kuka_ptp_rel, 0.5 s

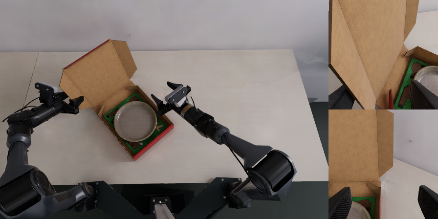R joints 27 95 -48 -13 -26 11, 377 -11 225, 73 64 -26, 66 -75 -2, 77. L joints 30 88 -51 -67 52 93, 367 338 212, 70 -43 -57, -42 -89 15, 62. Camera 7 -11 956, 37 -1 -93, -2 -100 0

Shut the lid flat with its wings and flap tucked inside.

R: GRIP(77.3)
L: PTP_REL {A1 -2.30, A2 -8.76, A3 7.97, A4 1.92, A5 -0.86, A6 7.12}
L: GRIP(61.6)
